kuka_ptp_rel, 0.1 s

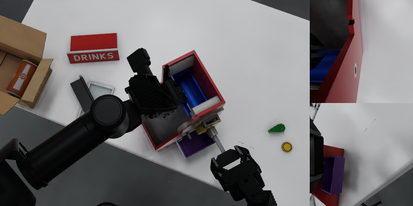R joints -1 -17 32 -123 -157 -64 -37, 387 -55 137, 48 45 -76, -79 60 -14, 60. L joints -19 25 -31 -90 119 9 60, 483 117 118, 39 -31 -87, 69 -53 50, 6. Camera 217 66 1075, 23 11 -97, 42 -91 0

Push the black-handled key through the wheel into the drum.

R: PTP_REL {A1 -0.96, A2 0.75, A3 -0.34, A4 1.09, A5 -0.79, A6 -0.12, A7 -0.67}
R: GRIP(49.0)
L: GRIP(0.0)
